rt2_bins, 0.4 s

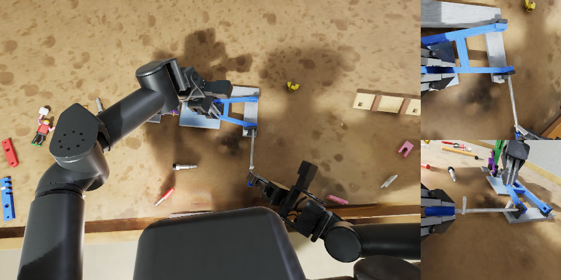R 258 -156 47, 63 49 -60, -15 -69 -71, 16. L 492 -58 52, -20 -45 -87, -92 40 1, 12. Camera 146 -2 848, 30 -4 -95, -11 -99 0

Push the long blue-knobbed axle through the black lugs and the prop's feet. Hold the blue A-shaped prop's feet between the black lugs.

0 134 127 129 128 128 128 253 128 128 128 128 128 128 255
